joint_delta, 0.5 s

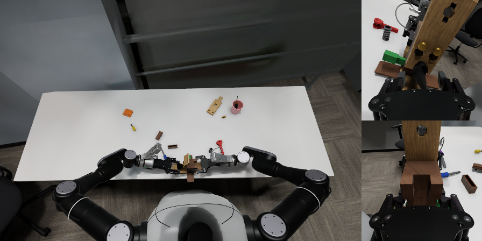R joints 62 57 -107 -97 54 -27 33, 304 -31 86, -1 97 -25, 100 1 0, 48. L joints -71 58 115 -94 -73 -8 -48, 302 60 76, -12 -94 -31, -92 -1 38, 50. Camera 59 29 1159, 43 0 -90, -5 -100 -2

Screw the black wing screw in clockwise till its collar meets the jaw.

R500500500500500500500457 L502442502587362656397497
